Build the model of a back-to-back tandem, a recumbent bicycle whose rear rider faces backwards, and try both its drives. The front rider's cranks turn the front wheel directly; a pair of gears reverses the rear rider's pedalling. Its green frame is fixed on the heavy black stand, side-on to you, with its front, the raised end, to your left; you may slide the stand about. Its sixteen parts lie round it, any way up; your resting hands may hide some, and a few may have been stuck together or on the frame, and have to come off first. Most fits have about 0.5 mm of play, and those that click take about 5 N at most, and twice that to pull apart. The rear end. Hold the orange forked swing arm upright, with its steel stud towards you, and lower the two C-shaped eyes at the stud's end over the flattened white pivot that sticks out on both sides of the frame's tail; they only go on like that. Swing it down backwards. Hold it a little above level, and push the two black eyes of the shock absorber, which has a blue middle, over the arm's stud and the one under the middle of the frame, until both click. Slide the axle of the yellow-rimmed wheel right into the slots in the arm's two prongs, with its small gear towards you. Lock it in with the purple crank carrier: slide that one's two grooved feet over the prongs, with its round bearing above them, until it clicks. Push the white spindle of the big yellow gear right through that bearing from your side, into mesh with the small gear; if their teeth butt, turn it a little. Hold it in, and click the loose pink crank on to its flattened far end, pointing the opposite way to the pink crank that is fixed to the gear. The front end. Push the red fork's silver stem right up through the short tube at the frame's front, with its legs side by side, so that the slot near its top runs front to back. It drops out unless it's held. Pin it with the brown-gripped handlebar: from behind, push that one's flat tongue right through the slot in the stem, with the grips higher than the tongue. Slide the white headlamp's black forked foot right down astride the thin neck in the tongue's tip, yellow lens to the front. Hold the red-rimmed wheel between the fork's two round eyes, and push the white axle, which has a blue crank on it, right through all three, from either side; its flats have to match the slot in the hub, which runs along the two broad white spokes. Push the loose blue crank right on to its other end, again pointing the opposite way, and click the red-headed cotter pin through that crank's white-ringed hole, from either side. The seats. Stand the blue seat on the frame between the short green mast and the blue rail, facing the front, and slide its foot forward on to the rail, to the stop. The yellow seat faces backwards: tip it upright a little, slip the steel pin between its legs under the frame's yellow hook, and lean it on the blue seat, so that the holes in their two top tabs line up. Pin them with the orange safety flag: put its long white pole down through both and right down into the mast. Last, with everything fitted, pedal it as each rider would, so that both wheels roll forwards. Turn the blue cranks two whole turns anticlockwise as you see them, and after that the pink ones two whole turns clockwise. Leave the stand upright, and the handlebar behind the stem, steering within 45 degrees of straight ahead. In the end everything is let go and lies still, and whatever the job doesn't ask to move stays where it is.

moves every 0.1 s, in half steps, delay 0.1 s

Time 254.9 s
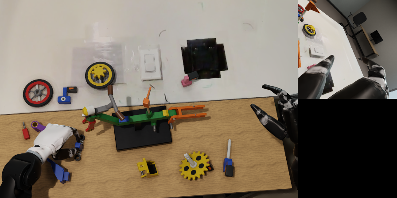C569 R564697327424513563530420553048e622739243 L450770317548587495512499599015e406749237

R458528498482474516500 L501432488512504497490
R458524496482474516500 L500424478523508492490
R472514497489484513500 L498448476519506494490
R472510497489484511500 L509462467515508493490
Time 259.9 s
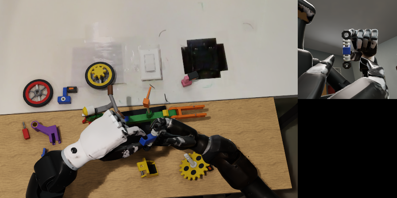C569 R508715311445425464431517571044e586755263 L499704304589545507534424555015e428752256

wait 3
R491484493500502502500
R481468488498502504500
R479468484
R483476484
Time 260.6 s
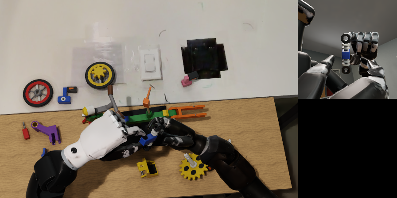C569 R505711310446424465431516571044e585755264 L499704304589545507534424555015e428752256

R485478489
R485478489
R491486491502500500460e505492511
R496494496502500500460e507492509
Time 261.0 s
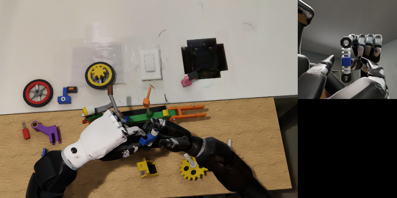C569 R503708308446423465431516571030e584755264 L499704304589545508534424555015e428752256

R498500500500500498491
R498500498500500500491
R498500498500500500491
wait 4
L502500500500500500529
L502502500500500500529
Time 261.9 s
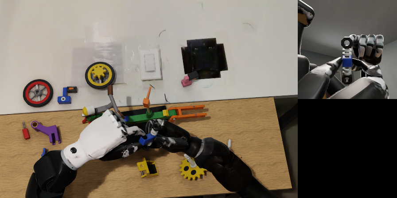C569 R502708308447423465431515571015e584755265 L499704304589545508534423555016e428752256

L500502500500500500516
L498500500500500500505
hold
hold
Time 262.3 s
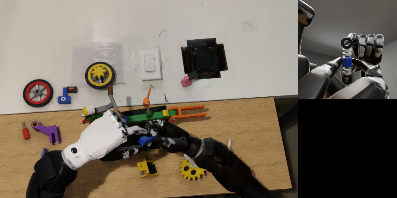C569 R502708308447423465431516571015e584755265 L499704304589545507534424555031e427752256

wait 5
L478488500
L454476498
R500502500511490493491 L443482489500496498500
R500502500521482488491 L448492479501496494500
R499498506519488490491 L468500479
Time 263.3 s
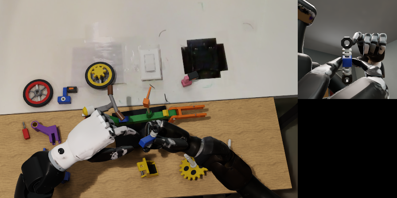C569 R502708307447427457427513567015e585753268 L491700301590542507532423555031e422751254

R497492510519488488491 L471502491511492493505
R495492506519482486491e515448556 L471492493521490490505
R495490508517486488491e515448552 L476494496517492492500
R499490508511494493491 L494504503507498493500e500508484
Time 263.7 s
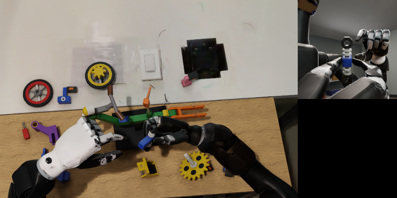C569 R501708307447435445422512562015e586747275 L486699299592538514527417549033e420753249

R502492504 L507508509503500490500e505508490
L513514509501502492500
L514512505501504492500
L513510507503504492500
